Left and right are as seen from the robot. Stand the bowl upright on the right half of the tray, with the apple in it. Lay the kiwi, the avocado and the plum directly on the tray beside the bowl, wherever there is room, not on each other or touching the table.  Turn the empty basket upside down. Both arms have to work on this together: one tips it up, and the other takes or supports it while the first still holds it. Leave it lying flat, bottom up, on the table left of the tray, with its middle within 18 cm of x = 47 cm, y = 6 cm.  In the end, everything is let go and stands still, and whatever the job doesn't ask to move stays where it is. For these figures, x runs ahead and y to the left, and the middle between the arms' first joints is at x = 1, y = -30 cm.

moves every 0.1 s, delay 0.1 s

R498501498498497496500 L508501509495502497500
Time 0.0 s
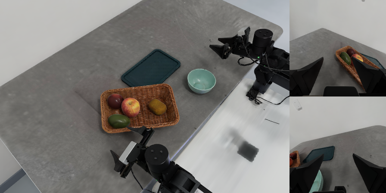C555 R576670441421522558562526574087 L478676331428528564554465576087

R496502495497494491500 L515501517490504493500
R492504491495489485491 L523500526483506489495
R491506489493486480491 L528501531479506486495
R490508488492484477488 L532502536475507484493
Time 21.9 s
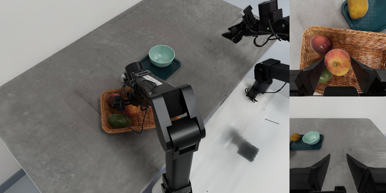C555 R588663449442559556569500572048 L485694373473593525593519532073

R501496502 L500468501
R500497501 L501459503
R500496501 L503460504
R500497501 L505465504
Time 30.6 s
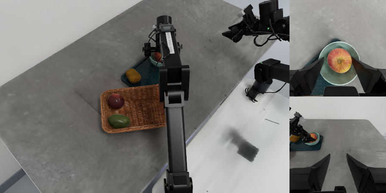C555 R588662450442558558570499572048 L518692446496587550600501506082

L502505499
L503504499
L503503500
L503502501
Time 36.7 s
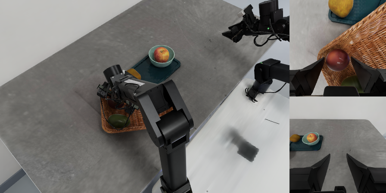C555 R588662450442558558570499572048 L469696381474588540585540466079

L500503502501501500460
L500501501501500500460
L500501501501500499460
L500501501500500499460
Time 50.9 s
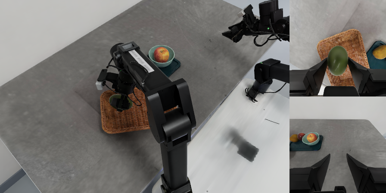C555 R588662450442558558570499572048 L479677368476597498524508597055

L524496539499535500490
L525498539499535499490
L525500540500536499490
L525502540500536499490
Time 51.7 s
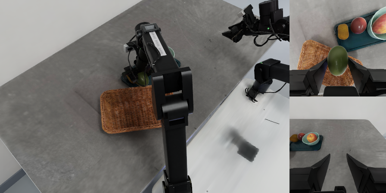C555 R588662450442558558570499572048 L498677400484597517592509538055

L526513539500535499490
L525515536500534498490
L522523531500530498490
L520530528500526498490
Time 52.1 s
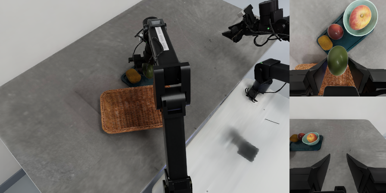C555 R588662450442558558570499572048 L505682411491597521600508504055

L515534521500519499490
L512533516501513499490
L507528510502508498490
L505525508502505498490
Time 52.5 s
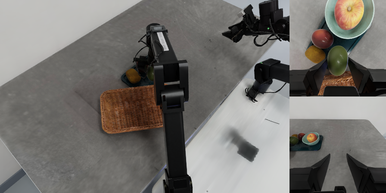C555 R588662450442558558570499572048 L509694415495598521599508486055

L504518506502503498490
L504514505502502498490
L503508505501501498514
L503504505501501498514
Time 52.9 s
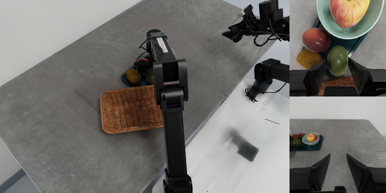C555 R588662450442558558570499572048 L509699416495598521599508485056

L504502503501501498512
L504503501
L503503502
L503502502
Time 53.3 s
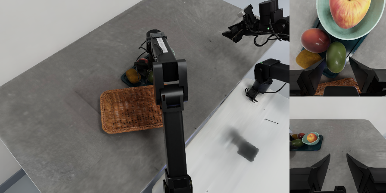C555 R588662450442558558570499572048 L509699416495598522599508485068

L504502502
L504502502
L503501503
L503501503
L503502502
L504503502
L504502502
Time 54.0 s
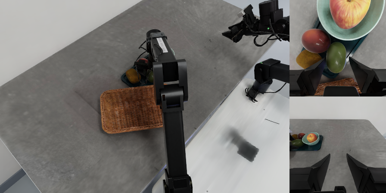C555 R588662450442558558570499572048 L509699417495597522598509485068

L503502502
L503502502
L504502502
L504502502
L503502502
L504502501
L504503501
L503503501
L503502502
L503501503
L503501503
L504502502
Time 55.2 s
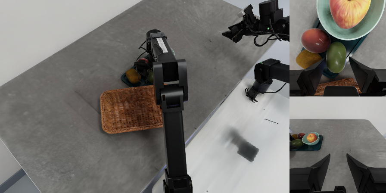C555 R588662450442558558570499572048 L509699417495597522598509485068

L504503501
L504503501
L503502502
L503502502
L504502502
L504502502
L503502502
L503491499
L504480497
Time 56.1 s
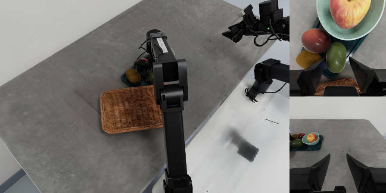C555 R588662450442558558570499572048 L509699416495598521599508485068

L504465487503497498500
L505457480505493498500
L506468469510482498496
L506484461514473497500
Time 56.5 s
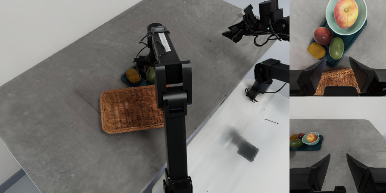C555 R588662450442558558570499572048 L510684407493596526599509495067

L505493463517468498494
L503494470520466498500
L502495472520465498495
L501495472520464498500
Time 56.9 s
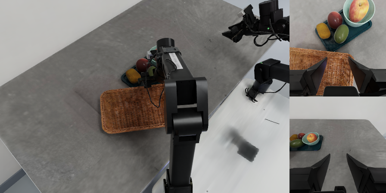C555 R588662450442558558570499572048 L511683391479590539593506537061

L501494472520464499500
L501494471520465499500
L500494469520465499494
L499495468520464498494
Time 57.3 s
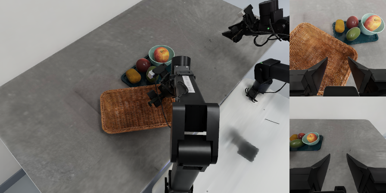C555 R588662450442558558570499572048 L512682378460580545569494572057

L499495467520464498494
L499496464519464499500
L499497461518464499495
L499497458518463499500
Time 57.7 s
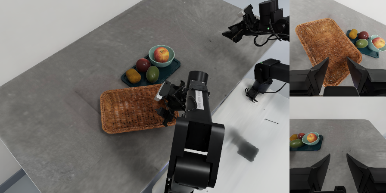C555 R588662450442557558570499572048 L513680365441570540533475591050

L499497457517465499495
L498498456516466500500
L498498462514472500500
L497498468511477501500
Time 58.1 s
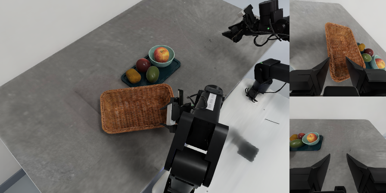C555 R588662450442557558570499572048 L513679350428564527495456590046

L497498481506486501500
L497498491502494501500
L498499496
L499500497
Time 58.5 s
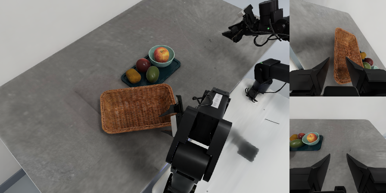C555 R588662450442557558570499572048 L513679346425562523485450585046

L498500497
L498499497
L498499497
L498499498
L498500498
L498500497
L498500497
L498500497
L498500498
L498500497
L499499498
L499499498
L499499498
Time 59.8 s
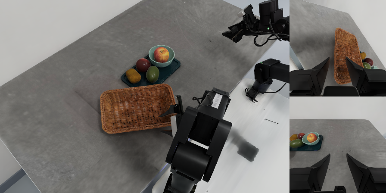C555 R588662450442557558570499572048 L513679346425562523485450586046

L499500498
L499500498
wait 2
L495511502
L491522505500501500500
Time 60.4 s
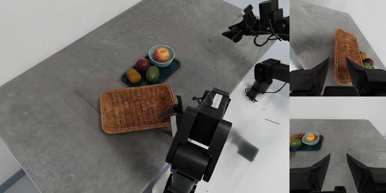C555 R588662450442557558570499572048 L512680346424561522485451586046

L490526510
L490524513
L491520513
L492517512
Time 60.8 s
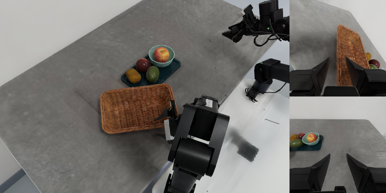C555 R588662450442557558570499572048 L507690349425562522485451586046

L493513511
L494511509
L496508507
L497506506
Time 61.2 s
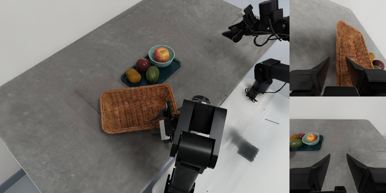C555 R588662450442557558570499572048 L505694351425562522485451586046

L498503504500501500460
L499502502500501500460
L500501502500501500468
L500500502500500500487
